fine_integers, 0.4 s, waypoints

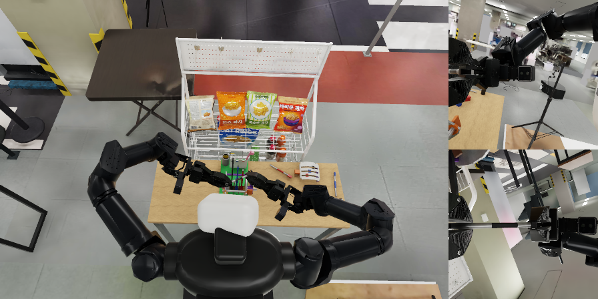R 384 -93 273, 44 88 17, 21 -28 93, 8. L 331 -8 310, -25 -94 -22, -22 28 -93, 15. Camera -112 20 1347, 50 -1 -86, 0 -100 1
38390,-9293,27269,7548,18091,23150,753,33115,-805,30995,358,-22252,17059,1461

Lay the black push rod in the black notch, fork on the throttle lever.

38294,-9235,27277,7536,18094,23144,1862,33087,-788,30888,358,-22252,17059,0
